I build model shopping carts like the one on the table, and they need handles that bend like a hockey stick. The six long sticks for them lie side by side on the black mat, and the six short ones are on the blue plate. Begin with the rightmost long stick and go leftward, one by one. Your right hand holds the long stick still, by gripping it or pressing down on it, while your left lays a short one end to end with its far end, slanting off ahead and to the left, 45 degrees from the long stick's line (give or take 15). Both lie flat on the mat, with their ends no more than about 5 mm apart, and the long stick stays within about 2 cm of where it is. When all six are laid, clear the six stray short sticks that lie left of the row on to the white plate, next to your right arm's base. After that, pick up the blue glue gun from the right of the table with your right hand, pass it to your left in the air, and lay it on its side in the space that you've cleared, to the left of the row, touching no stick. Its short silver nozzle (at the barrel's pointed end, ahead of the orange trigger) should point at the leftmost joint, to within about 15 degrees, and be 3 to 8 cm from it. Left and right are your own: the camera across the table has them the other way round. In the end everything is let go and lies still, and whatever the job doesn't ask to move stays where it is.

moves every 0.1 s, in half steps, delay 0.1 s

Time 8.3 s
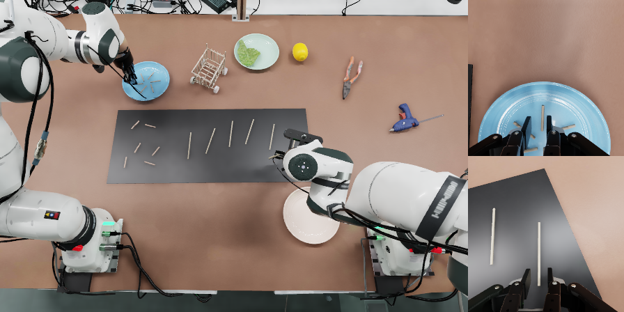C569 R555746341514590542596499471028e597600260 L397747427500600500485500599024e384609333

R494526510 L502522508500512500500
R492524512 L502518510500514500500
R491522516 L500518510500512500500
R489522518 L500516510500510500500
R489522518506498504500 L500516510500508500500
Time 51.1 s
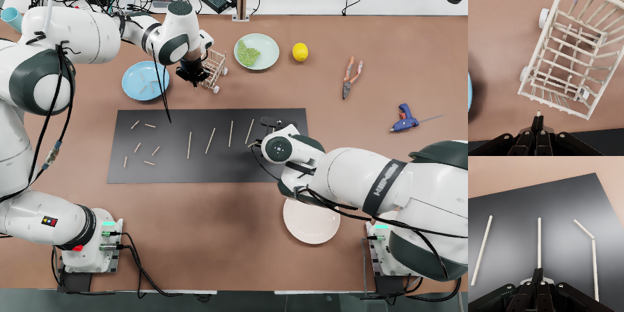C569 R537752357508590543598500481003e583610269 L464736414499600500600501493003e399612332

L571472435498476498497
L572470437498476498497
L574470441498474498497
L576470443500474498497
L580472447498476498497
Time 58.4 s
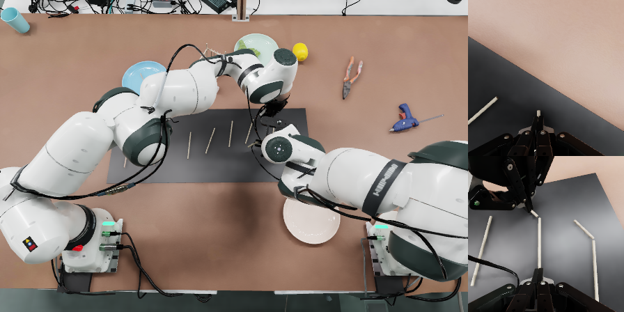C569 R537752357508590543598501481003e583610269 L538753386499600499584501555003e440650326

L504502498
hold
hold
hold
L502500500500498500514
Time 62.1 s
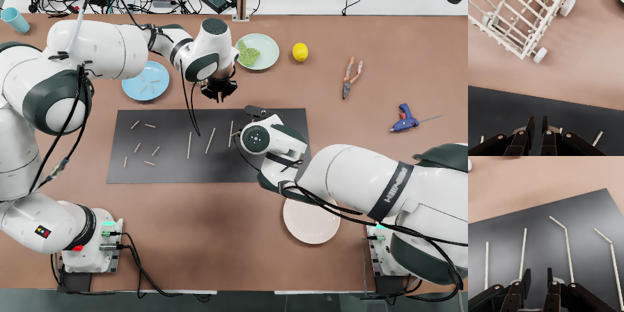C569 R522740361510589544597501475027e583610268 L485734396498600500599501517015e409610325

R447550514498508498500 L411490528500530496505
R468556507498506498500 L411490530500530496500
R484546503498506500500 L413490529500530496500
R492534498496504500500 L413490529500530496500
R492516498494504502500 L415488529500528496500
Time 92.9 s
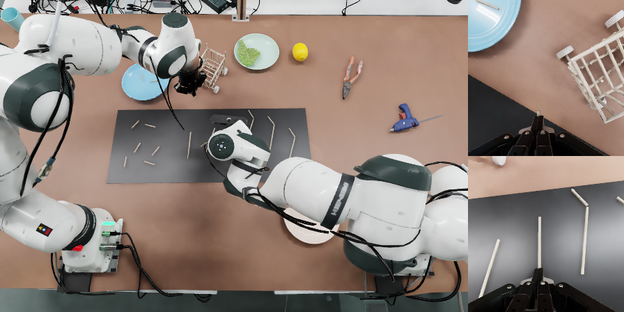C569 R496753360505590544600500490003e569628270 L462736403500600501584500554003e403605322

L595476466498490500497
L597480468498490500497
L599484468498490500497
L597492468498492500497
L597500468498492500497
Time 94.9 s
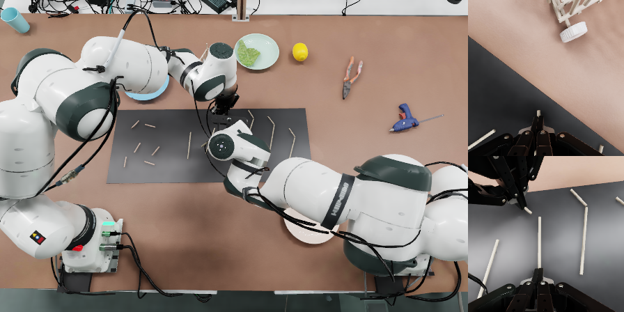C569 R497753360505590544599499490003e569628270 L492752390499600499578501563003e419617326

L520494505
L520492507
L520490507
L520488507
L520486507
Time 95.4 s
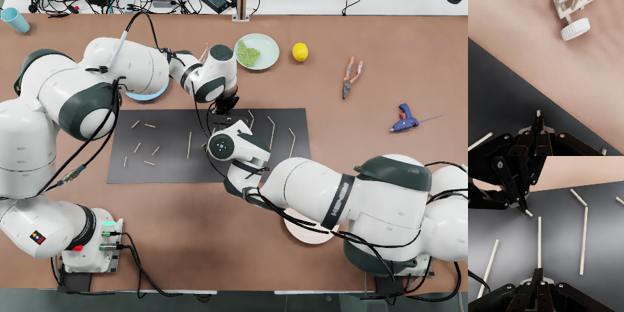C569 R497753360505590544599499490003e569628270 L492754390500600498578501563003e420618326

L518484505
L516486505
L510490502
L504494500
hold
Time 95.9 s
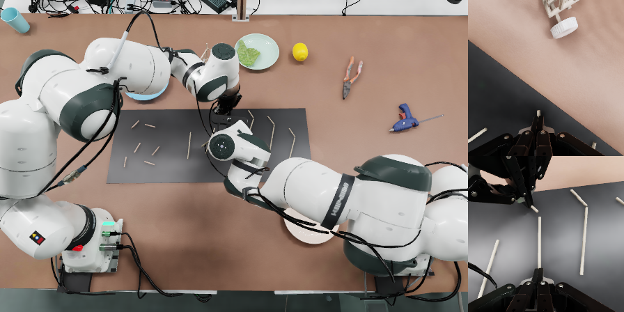C569 R497753360505590544600500490003e569628270 L495752391501600500578499563003e420618326

L494500498
L494500498
L496500498
L498500496
hold
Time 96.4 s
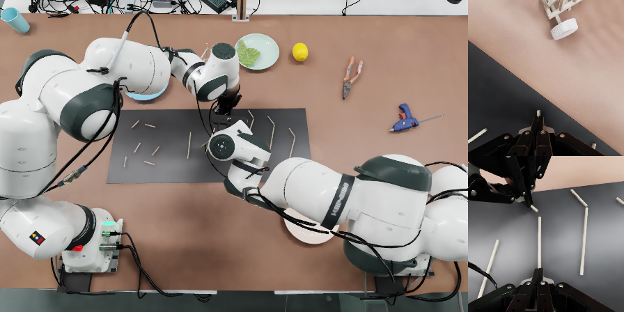C569 R497753360505590544600499490003e569628270 L494752391500600500578500563003e420618326

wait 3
L502502498
L502504498
L502506496
L502508496
L504510496
L504510496
L504508496
L506506496
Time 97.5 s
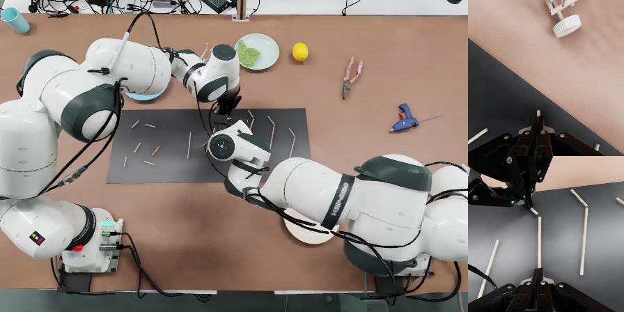C569 R497753360505590544600500490003e569628270 L494753390500600499578501563003e420619326

L506504498
L506502498
L504502498
L504502500
hold
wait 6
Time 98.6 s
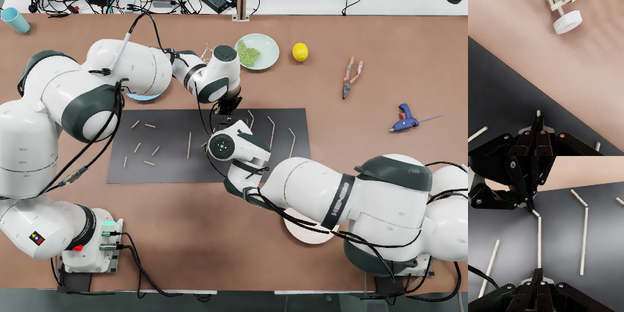C569 R496752360505590544600500490003e569628270 L495753389500600499578501563003e421619326

hold
hold
hold
hold
hold
L498500498500500500514
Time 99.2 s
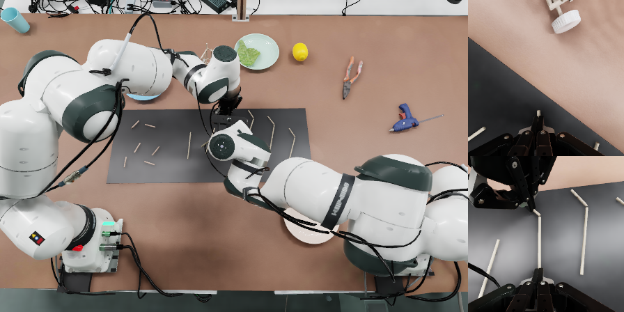C569 R496753360505590544600500490003e569628270 L495754390500600500578500563003e421619326

L498500498500500500512
L498500498500500500512
hold
hold
hold
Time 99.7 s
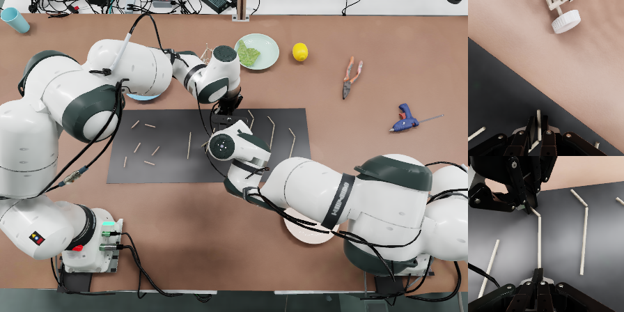C569 R496753360505590544600500490003e569628270 L495754390500600500578500563015e421619326

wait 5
L500472500
L500446500
L496418502
L492396502
L472390505498498502500
L456394508496494502500
L433418515496484502500
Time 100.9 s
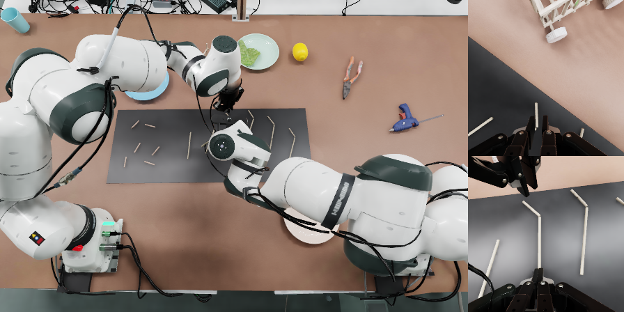C569 R496753360505590544600500490003e569628270 L496742392501600502578498563015e418614323

L417440519494476502500
L407464522494468500500
L403480524494466500500
R500500500500500500520 L405486524494464500500
R500500500500500500520 L409486526496464498500
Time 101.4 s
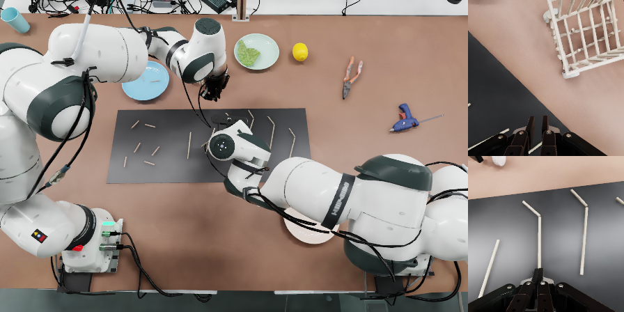C569 R496753360505590544600500490003e569628270 L482735399499600502567499574015e412608322

R498476500500500500519 L413484527496464498500
R498450500500500500505 L415482527498464496500
R482436493500504500500 L415482529498464496500
R467428487500510500500 L417482529498464496500
R443446478500516500500 L417484529498464496505
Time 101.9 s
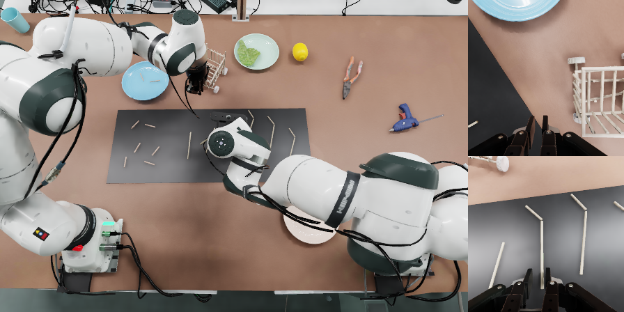C569 R495748360504590543599500489023e570626270 L465735407498600501549500587015e407607322

R423468473502520498500 L417484529498464496505
R409490474504522498505 L419484529498464494506
R401508478506522498505 L419482529498464494500
R399534484506518498505 L419482531498464494500
R403554488506514498500 L419482531500464496500
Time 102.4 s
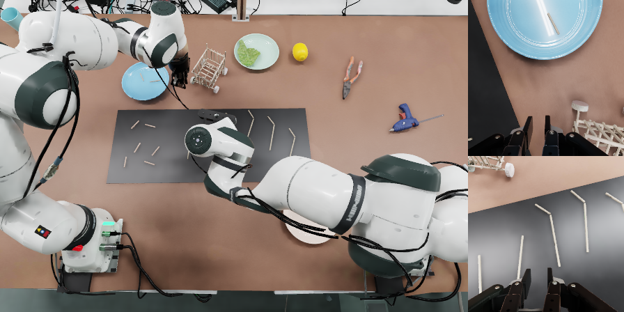C569 R485738354510591541597500476027e570627270 L450735415498600500529500596021e403606324

R426568497504508498500 L419482531500464496500
R446574502 L421484531500464496500
R462566504 L423484531498466494500
R472552501 L423484533498466494500
R474536499 L423488535498464494500
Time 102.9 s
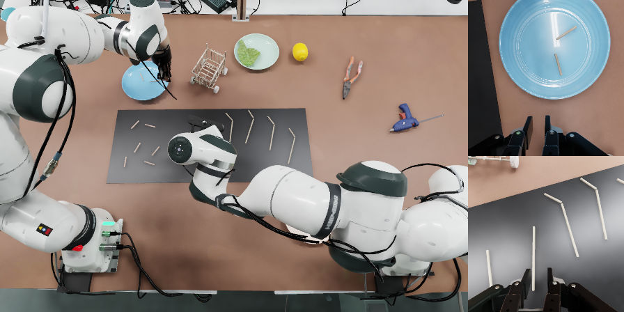C569 R478746353514590542596499471027e565638271 L433735422498600500507500600021e399606326

R476524495 L425492539500464496500
R476520495 L430502541500468496500
R476520493 L440512540500474496500
R478520493 L459516536498480494500
R478520493 L475530531498488494500
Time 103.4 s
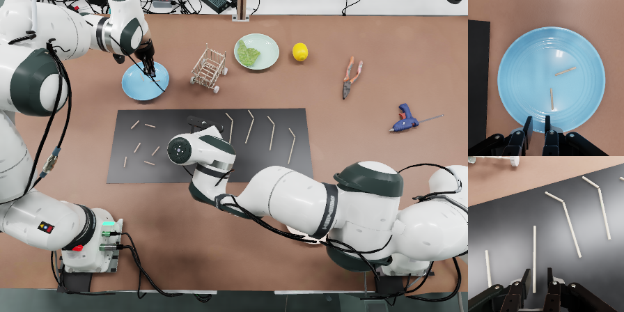C569 R477747354514590542596499471027e564640271 L418735427498600500488499599021e396606327

R480520497 L489536528500494496500
R484514501 L497538526
R490508504 L501536524
R496500506 L501524522
R500494504 L503518520
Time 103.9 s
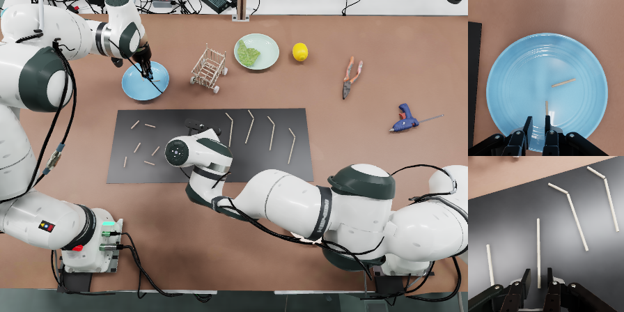C569 R474750353513590542595500470027e563644271 L414741429498600500484500599021e395609331

R502492502 L503514520
R504492498 L505514518
R504494496 L505514518
R504496494 L505516518
R506498494 L505516518
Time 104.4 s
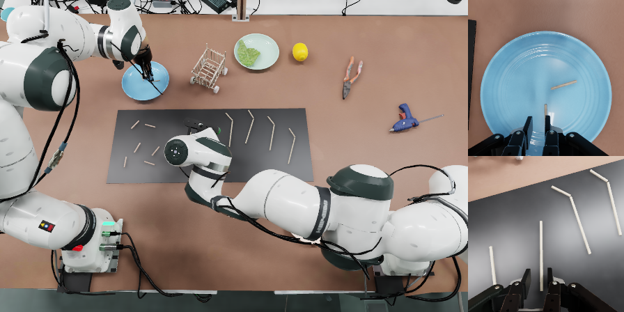C569 R474750354513590542596500471027e563645271 L414745429498600500484499599021e396611332

R504498494 L507512518
R504496494 L507506518
R504496494 L507502518
R504496494 L507498518
R506496496 L507498518
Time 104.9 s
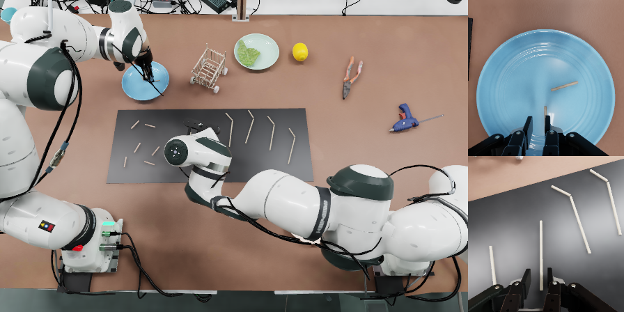C569 R474750353513590542596500471027e563644271 L414746430498600500483499599021e396612333

R506498498 L505500514
R506498498 L500502510
R506500498 L498502504
R506502498
R504502498 L498498496
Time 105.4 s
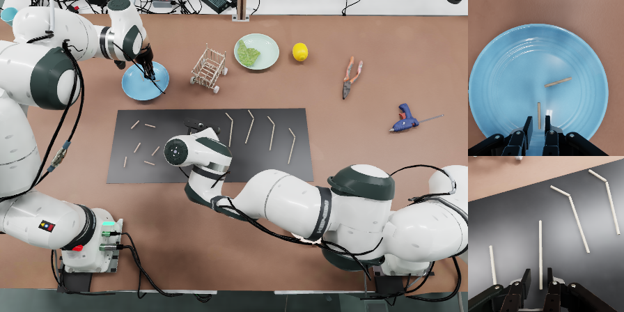C569 R474749353513590542596500471027e563644271 L415747432500600501483499599021e396613334

L500496494
L500496494
L500496496
L500498496
L500496496
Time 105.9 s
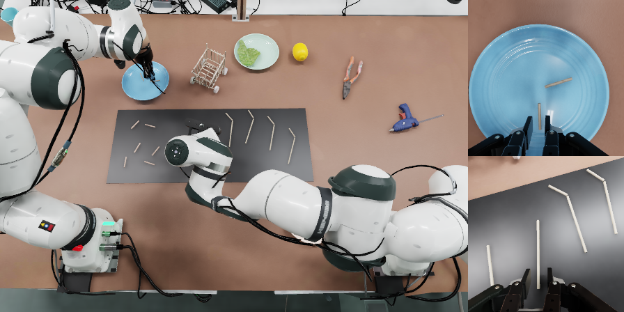C569 R475750353513590542596499471027e563643271 L415747432500600500484500599021e396613335

L500496496
L500496496
L500496496
L500496496
R496502502 L500506496
R496506502500498502500 L498514496
R496510500 L498522496
R498514500 L498528496
R500514500 L498528498
R498514500 L498530500
R498516502 L498530502
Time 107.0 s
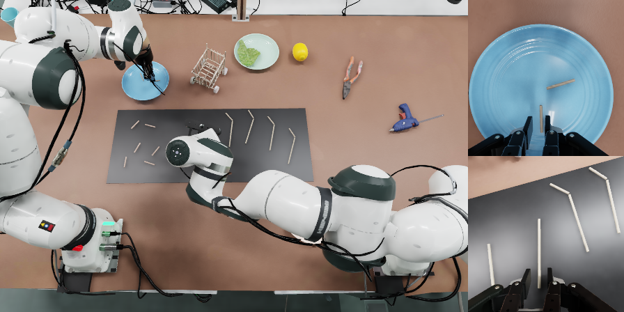C569 R475750353512590542596500472027e563643271 L414748431500600499484501599021e397614335

R498516502502498500488 L498528504
R498516504502498500488 L500528506
R498516506502500500489 L500526508504500500494
R498514506 L500524510504500498494
R496512506 L500522510504500498494
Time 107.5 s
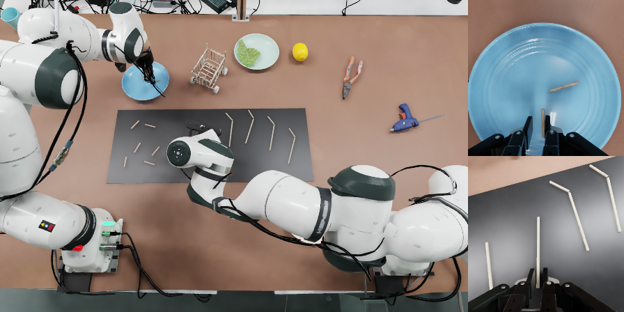C569 R475751352512590541596500472015e563644271 L414750430499600498484502599018e397615336

R496512506 L500520510
R496512506 L500518510
R496512506 L500516512
R494510506 L500514508
R494508506 L500510506
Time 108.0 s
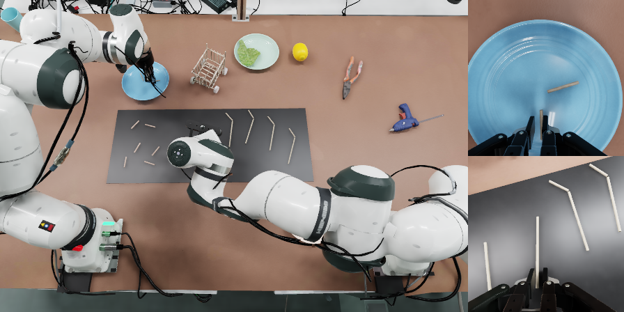C569 R475752352512590541596500472015e563644271 L414752431500600499484501599015e397615336

R492504504 L500504504
R492502504
R492502504
R494502504
R496502504
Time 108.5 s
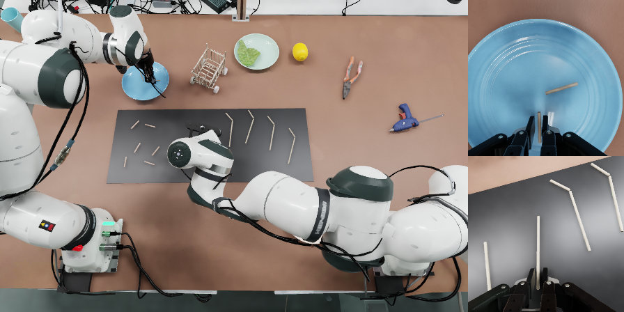C569 R475753353512590542596500472015e562645271 L414753432500600500484500599015e397616337

hold
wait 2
R504502500
R504502500
R504502500
R504502500
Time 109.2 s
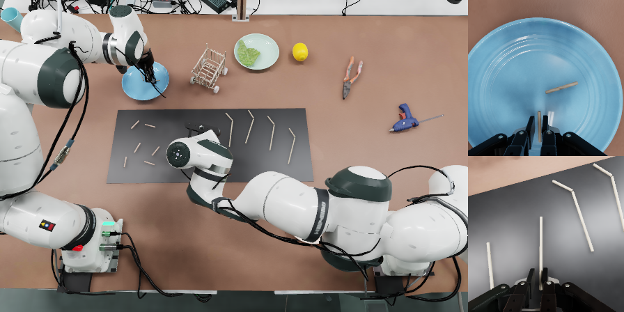C569 R474753353512590543596501472015e562645271 L414753432501600500484500599015e397616337

R504502500
R504502500
R504502500500500498485 L500500500500500502485
R504502500500500498485 L500500500500500502485
R504502500500500498486 L500500500500500502486
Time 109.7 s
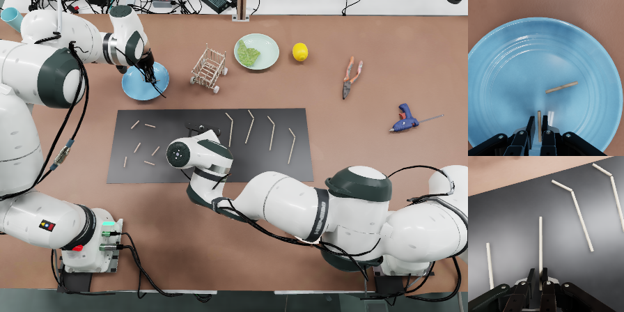C569 R474753353512590542596501472009e562645271 L414753432501600500484500599009e397616337

hold
hold
hold
hold
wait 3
L496474500
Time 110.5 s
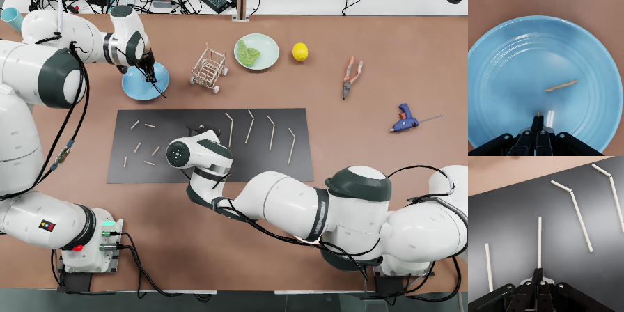C569 R474753353512590542596500472003e562646271 L415753432501600500484500599003e397616337

L496448500
R502500498 L498422496
R502498498 L500400490
L511392474498502500497
L522392461498506500497
L540414442498518500497
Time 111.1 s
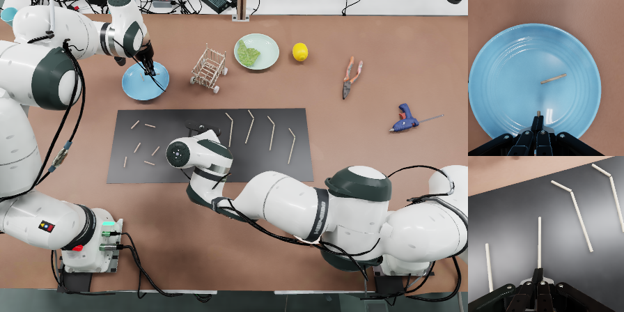C569 R474753353512590542596500472003e562646271 L416743434500600501486499599003e397612334

L551436428498528500497
L561460416496538500497
L565476411496544498497
L563482411496546498497
L561482414498548498497
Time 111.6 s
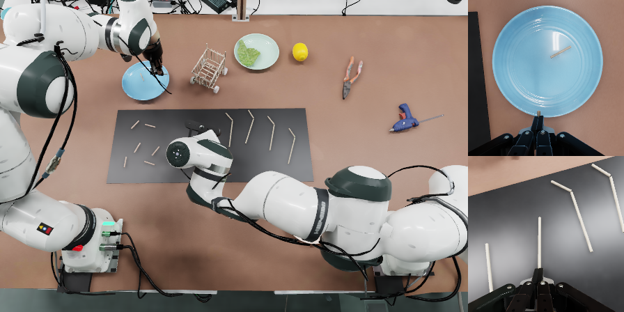C569 R474753353512590542596500472003e562646271 L428735426499600500505500600003e398607327

L559480418500548498497
L561480420500548498497
L561478422502548498497
L561480424502548498497
L559480424502548498497
